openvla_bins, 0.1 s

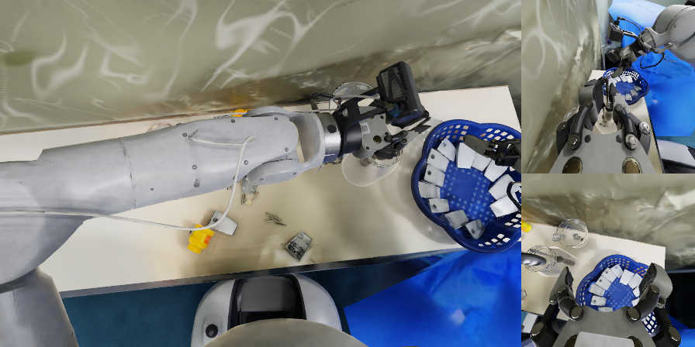R 447 -89 603, -23 -63 74, 96 -29 5, 121. L 250 -77 495, 97 -16 17, 20 96 -20, 5. Camera 797, 0 -22 -97

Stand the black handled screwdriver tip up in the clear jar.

128 128 128 128 128 128 255 128 129 136 129 129 128 0
